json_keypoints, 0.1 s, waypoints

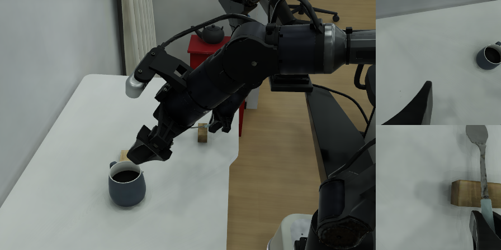R 203 -214 44, 41 -10 -90, 13 -98 17, 9. L 297 242 377, 64 -16 -75, -22 -98 2, 99. Camera 193 707 755, 7 -79 -61, -100 -9 0
{"right": {"points": [152.9, -202.1, 152.7, 200.8, -199.7, 41.7, 204.6, -228.0, 46.5]}, "left": {"points": [220.5, 260.9, 467.0, 284.3, 184.1, 377.7, 310.0, 300.1, 375.4]}}

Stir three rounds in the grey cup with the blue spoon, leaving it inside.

{"right": {"points": [159.7, -184.2, 194.6, 208.0, -177.6, 84.4, 208.0, -197.6, 85.1]}, "left": {"points": [220.8, 260.5, 466.8, 284.6, 183.5, 377.4, 310.5, 300.4, 375.5]}}
